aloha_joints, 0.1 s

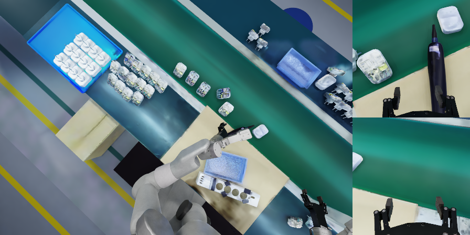R joints -5 13 24 -116 -14 55 53, 460 -328 176, 77 23 -60, 26 -97 -3, 71. L joints -1 14 14 -113 7 67 -20, 459 147 97, 62 -20 -75, -41 -91 -10, 60. Camera 273 351 916, 8 6 -100, 65 -76 0
[-0.019, 0.245, 0.238, -1.967, 0.114, 1.173, -0.341, 0.86, -0.080, 0.233, 0.417, -2.020, -0.247, 0.967, 0.932, 1.00]

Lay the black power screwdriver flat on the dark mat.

[0.033, 0.215, 0.217, -1.987, 0.163, 1.153, -0.410, 0.81, -0.080, 0.233, 0.417, -2.020, -0.247, 0.967, 0.932, 1.00]
